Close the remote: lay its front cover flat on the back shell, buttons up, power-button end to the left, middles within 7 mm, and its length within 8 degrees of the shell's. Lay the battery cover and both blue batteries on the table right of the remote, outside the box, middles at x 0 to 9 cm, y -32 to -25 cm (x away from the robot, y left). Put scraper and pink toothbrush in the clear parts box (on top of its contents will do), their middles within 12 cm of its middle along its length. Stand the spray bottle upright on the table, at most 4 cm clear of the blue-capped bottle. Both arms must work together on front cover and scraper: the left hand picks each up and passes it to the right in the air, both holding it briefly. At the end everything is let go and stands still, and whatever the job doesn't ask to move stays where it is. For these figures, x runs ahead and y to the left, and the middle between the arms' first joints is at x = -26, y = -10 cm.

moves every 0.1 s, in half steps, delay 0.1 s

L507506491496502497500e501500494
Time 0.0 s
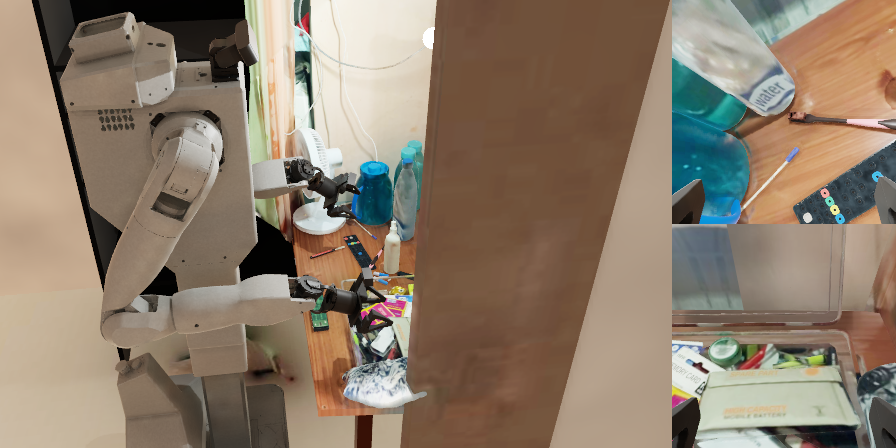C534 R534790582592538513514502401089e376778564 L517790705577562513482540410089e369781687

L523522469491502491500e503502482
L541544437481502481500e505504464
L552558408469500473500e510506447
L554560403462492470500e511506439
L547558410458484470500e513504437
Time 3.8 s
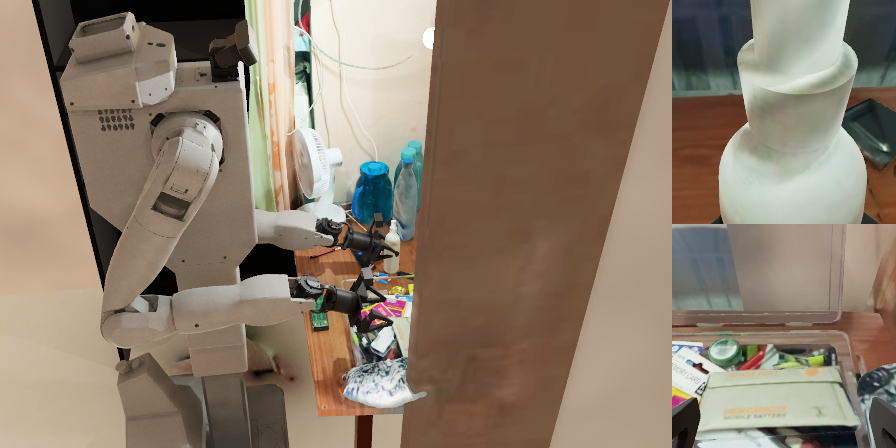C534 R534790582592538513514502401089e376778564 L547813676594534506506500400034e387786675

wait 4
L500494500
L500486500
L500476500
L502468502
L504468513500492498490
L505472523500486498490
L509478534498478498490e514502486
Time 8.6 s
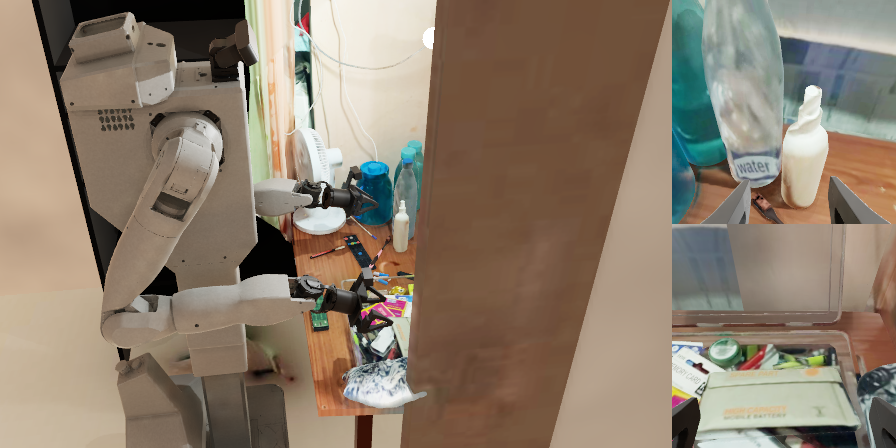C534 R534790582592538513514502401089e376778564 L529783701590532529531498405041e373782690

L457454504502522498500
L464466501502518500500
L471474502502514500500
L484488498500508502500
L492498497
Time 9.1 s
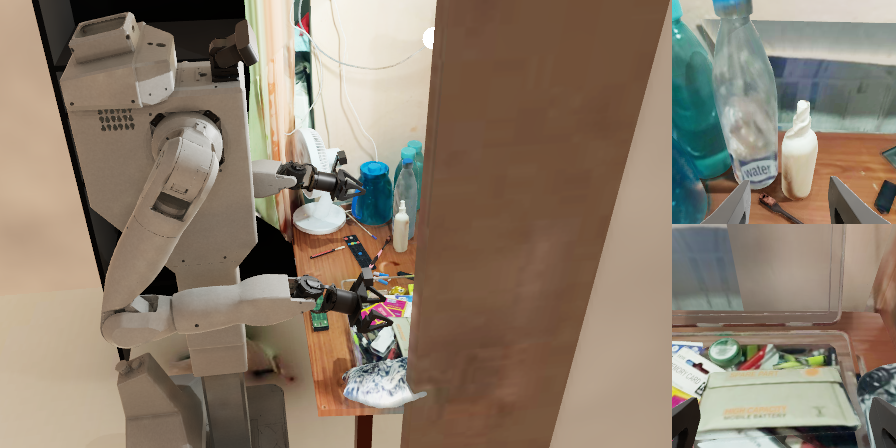C534 R534790582592538513514502401089e376778564 L521773702594530515516499401041e363776703

hold
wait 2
R501502504e502500500
R504506515500496502500e508504503
R510514532502492502500e515508508
R515522547501490504500e523512511
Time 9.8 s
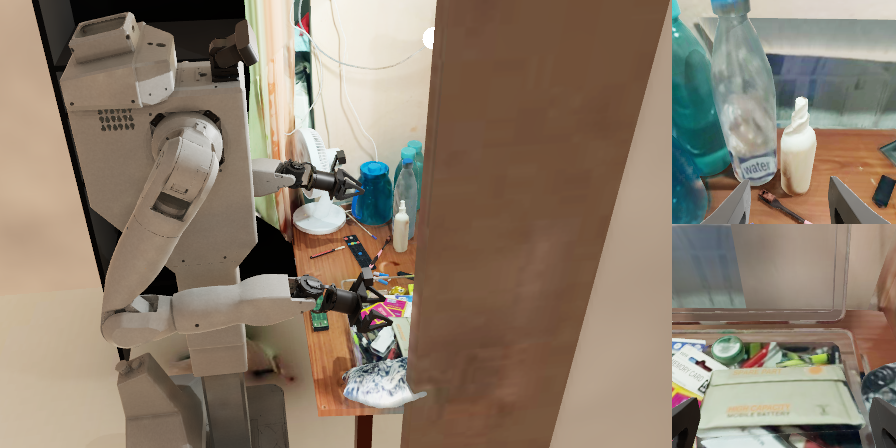C534 R534791584591539515515502401089e377778564 L520773702594531514515500401041e362775704

R521526562501486504500e532514515
R523530576501482506500e540518520
R526532587501482508500e545518525
R526534599501478508500e551520528
R526532611501476506500e554520530
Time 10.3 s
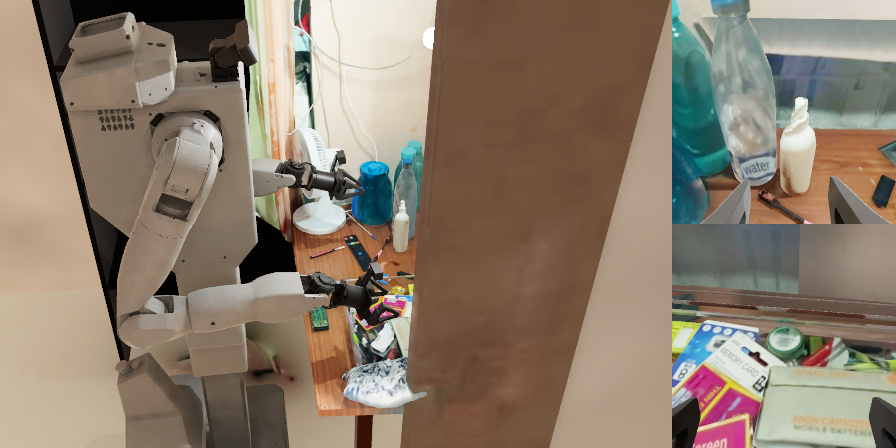C534 R538799602585544528530503405089e385781568 L520773702594531514515499401041e362776704

R528532617499474508500e560518531
R522532624499472508500e564518531
R522528628497470508500e568516532
R515526632497470508500e570514534
R513524633495470509500e572512535
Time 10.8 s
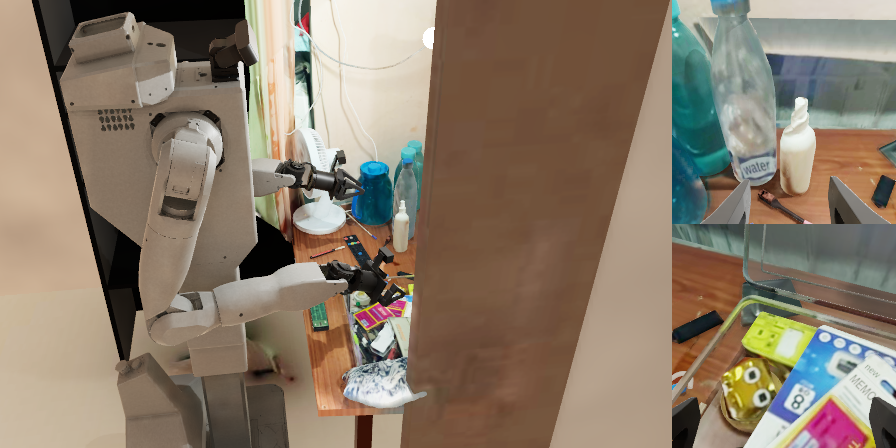C534 R542809633571551548553505415089e399785575 L520773702594531514515499401041e362776704

R507520630493468507500e572508535
R504516626493468507500e572506535
R501514617491470507500e570504534
R498514611489470506500e570500532
R495512604489472505500e566498532
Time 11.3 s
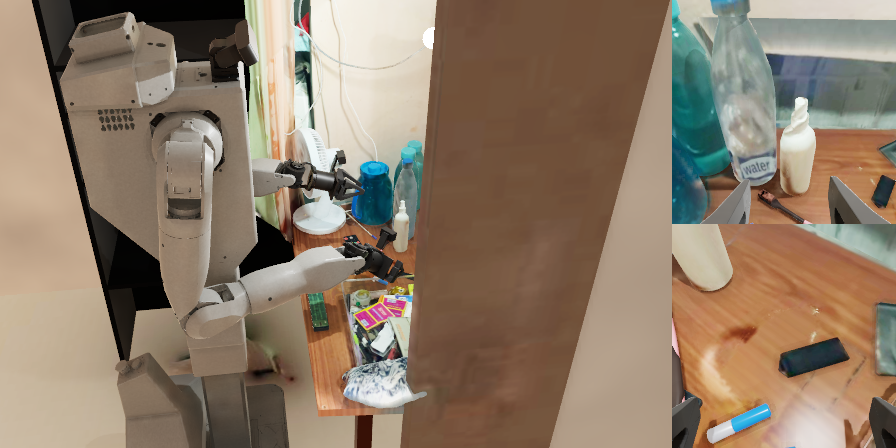C534 R541816665551560561575504434089e416787582 L520773702594531514515499401041e362776704

R494512594489474505500e562496529
R494510582487476504500e561494527
R494510572488478502500e555494526
R495506562488480502500e549492523
R495508552490484503500e544492520
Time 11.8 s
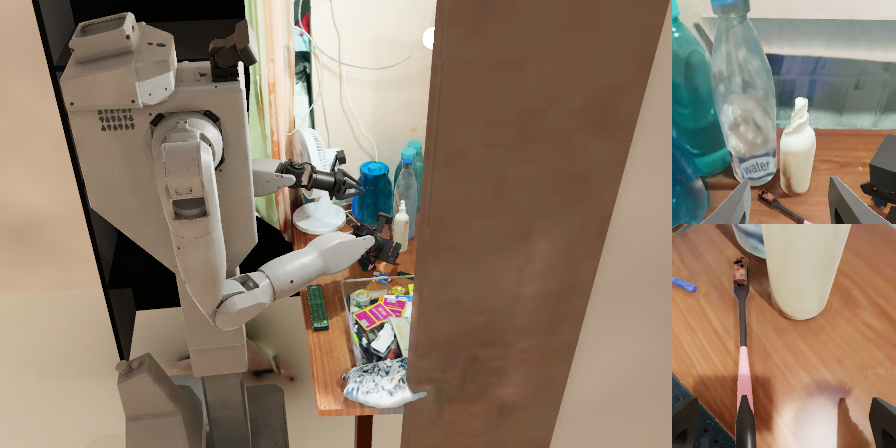C534 R537820686534569564588502452089e430786589 L520773702594531514515499401041e362776704

R496504542490486501500e536492517
R497504532492488501500e528494514
R499502522494492501500e521494511
R500500514e513496506
R501498506e506498503
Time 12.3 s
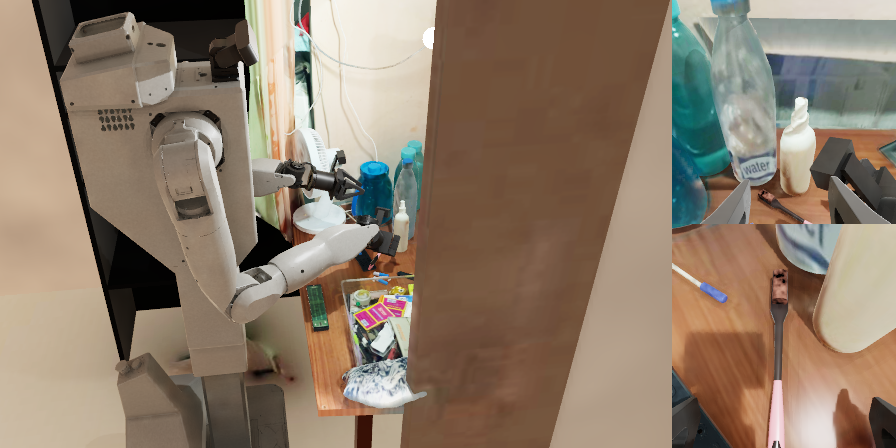C534 R536822694526574561592500461089e437785592 L520773702594531514515499401041e362776704

hold
hold
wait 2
R500504502500500500460
R499510504500500500460
R499514506500500500460
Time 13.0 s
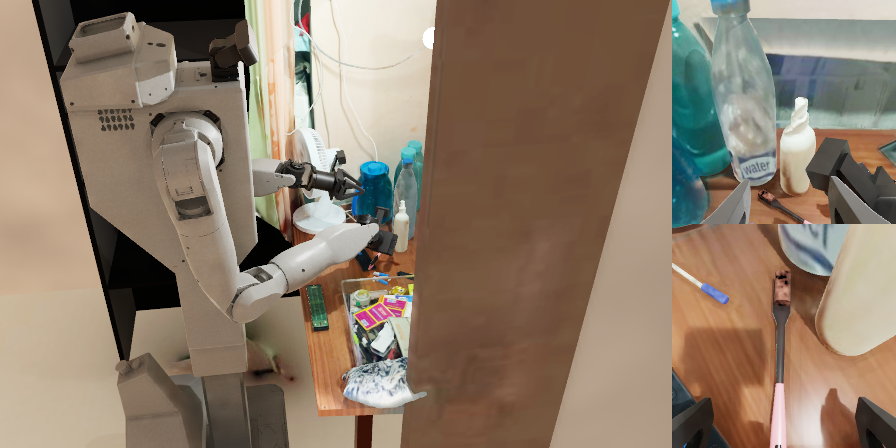C534 R536822694526575561592500461075e437785592 L520773702594531514515499401041e362776704

R499514506500500500481
R497510504
R499510504e507500491
R499512504e510500489
R498516502
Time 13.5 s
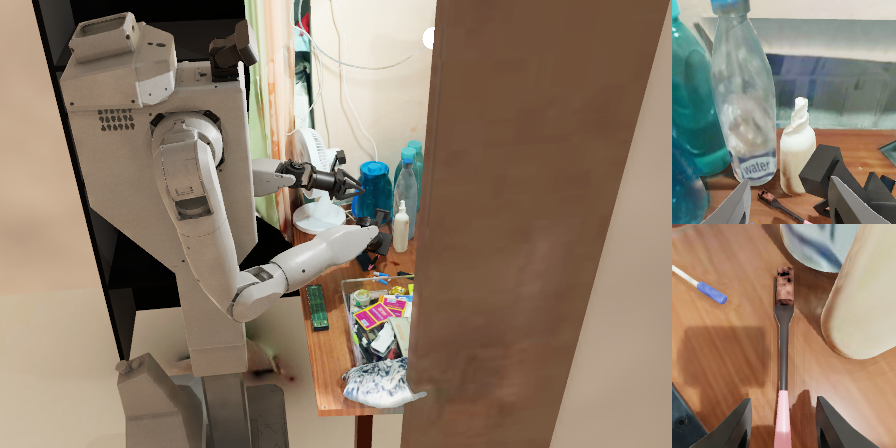C534 R535825697526575561592500461034e438784593 L520773702594531514515499401041e362776704

R503518496
R503516494
R503514496
R502514498
R502516498e512500488
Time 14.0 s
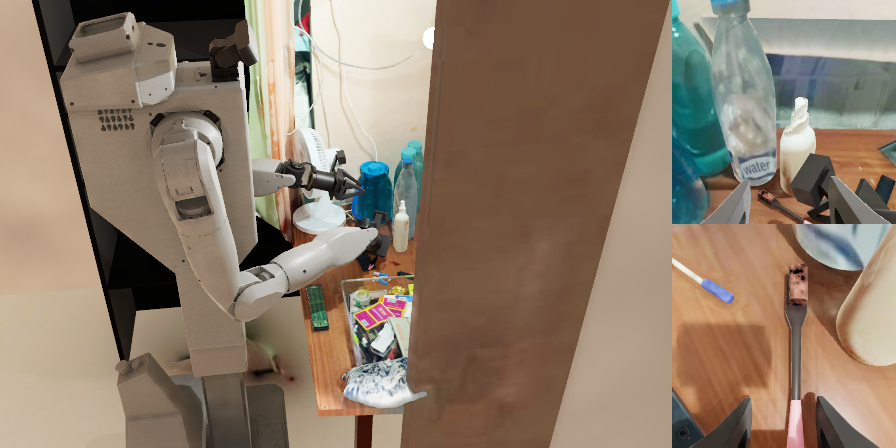C534 R535828697526575561592500462034e438784593 L520773702594531514515499401041e362776704

R502512498e514500486
R503516494
R503518492
R501518492
R499524492
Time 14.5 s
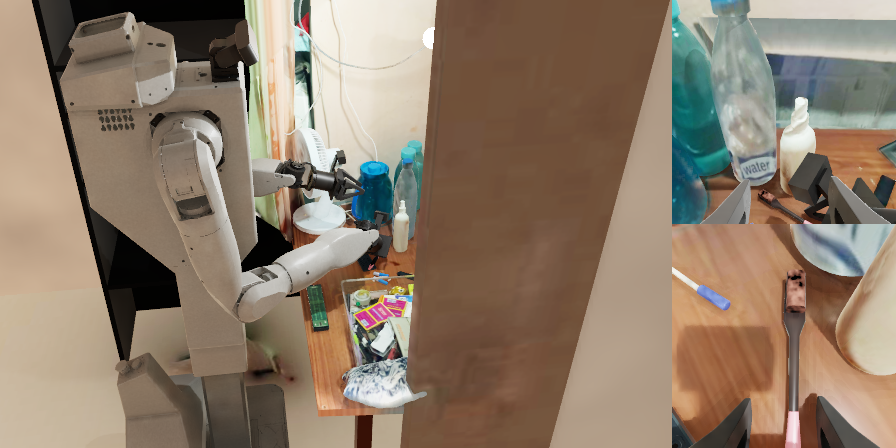C534 R535829699526573563592500462034e440784592 L520773702594531514515499401041e362776704

R499530492
R500500500500500500500
R500500500
R498506498
R498506498
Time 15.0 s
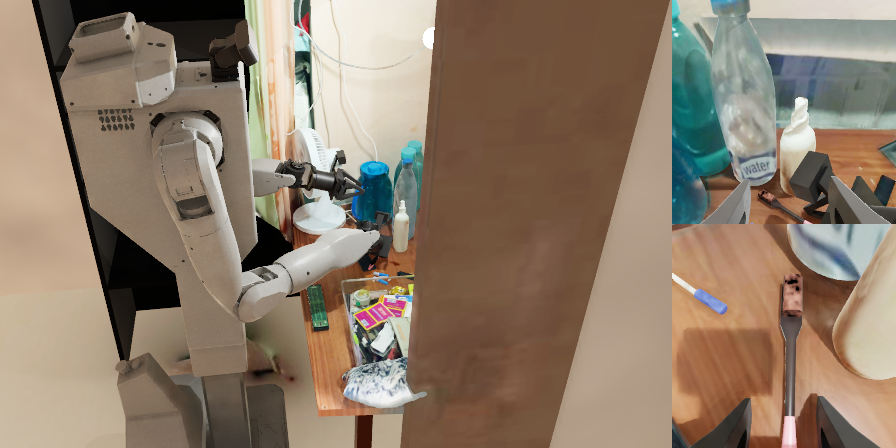C534 R536829699526572564593500462034e441784592 L520773702594531514515499401041e362776704

R499506496500500500466
R499506496500500500466
R501506496498500500480
R500504498498500500491
R503504496500500500491
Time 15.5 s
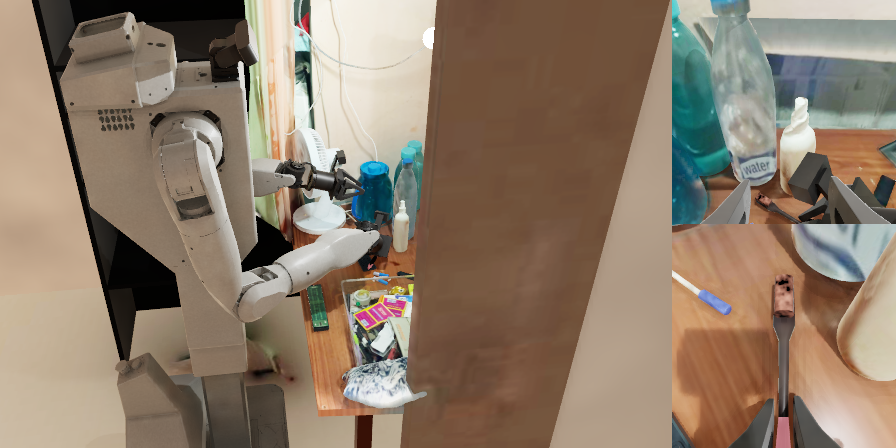C534 R536829699525572564593501462010e440784592 L520773702594531514515499401041e362776704

R503504496500500500491
R500504498
R498504498
R500504498
R500504498
R500504498
R500504498
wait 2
R497488492
R496472487498502500491
R492458475496500501491
R490444472
R490444460500494500491
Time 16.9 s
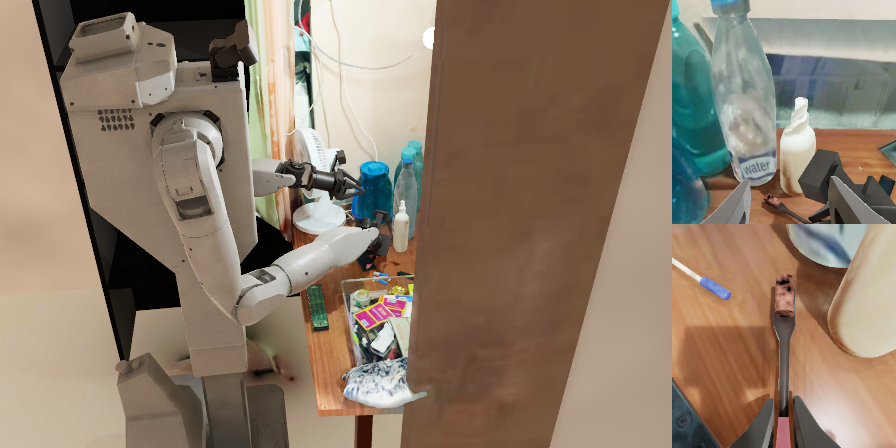C534 R534825695525575562592501462010e440785589 L520773702594531514515499401041e362776704

R489452448498490500491e513504437
R489466434498488502491
R492476428498488502491
R492476426500486502491
R492476428500486500491
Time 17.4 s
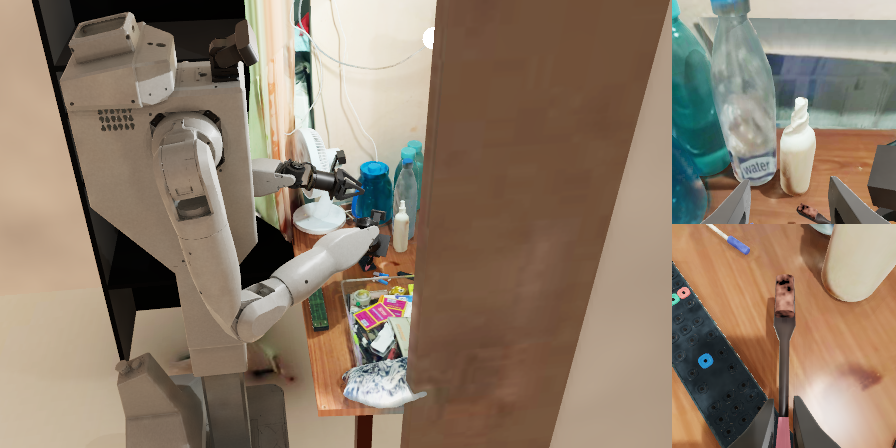C534 R531817681518577562595502470010e442786574 L520773702594531514515499401041e362776704

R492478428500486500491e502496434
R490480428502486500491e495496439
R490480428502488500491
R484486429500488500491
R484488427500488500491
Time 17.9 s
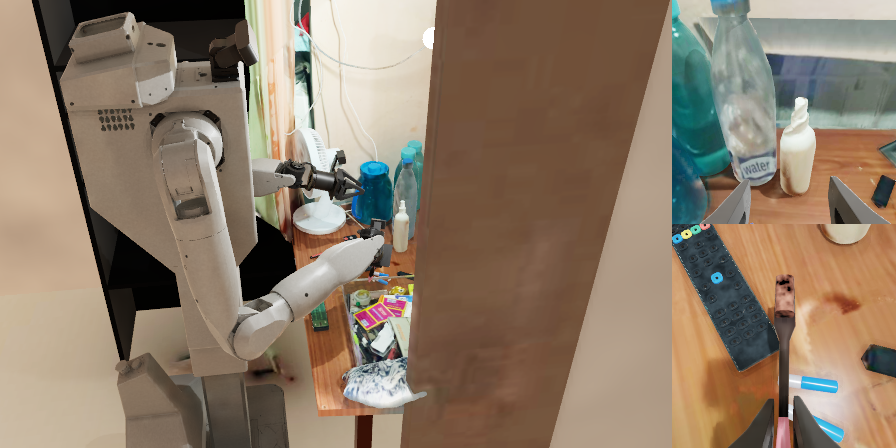C534 R529813663510577563598503481010e443784557 L520773702594531514515499401041e362776704

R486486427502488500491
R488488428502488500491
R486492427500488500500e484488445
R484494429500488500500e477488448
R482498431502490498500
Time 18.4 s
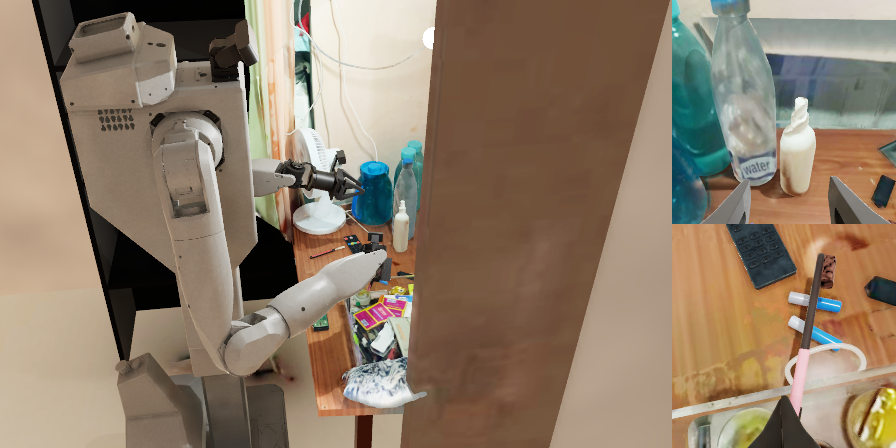C534 R527812644503577564600504491000e442781541 L520773702594531514515499401041e362776704

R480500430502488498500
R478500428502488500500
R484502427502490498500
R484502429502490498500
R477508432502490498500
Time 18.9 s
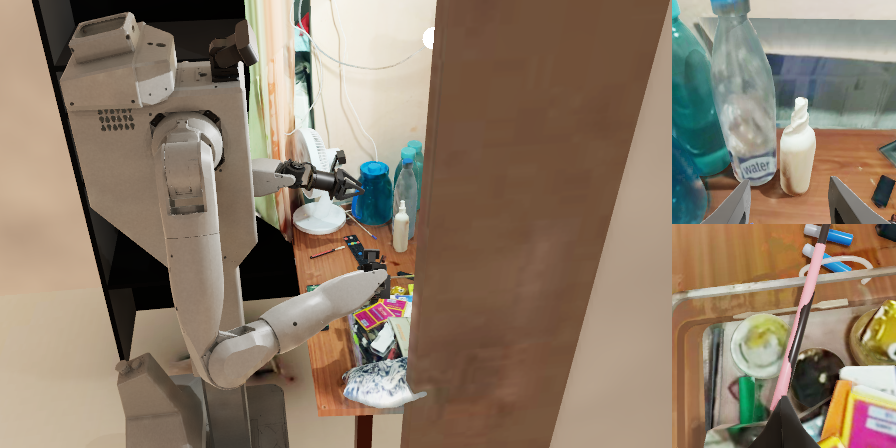C534 R524813626499576565600502499000e437777527 L520773702594531514515499401041e362776704

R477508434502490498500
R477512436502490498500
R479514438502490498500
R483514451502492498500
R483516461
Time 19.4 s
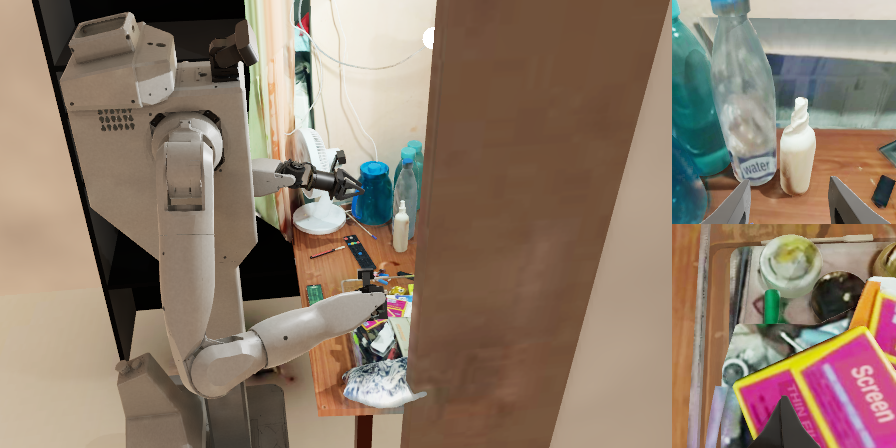C534 R520817610496575566600500507000e431771516 L520773702594531514515499401041e362776704

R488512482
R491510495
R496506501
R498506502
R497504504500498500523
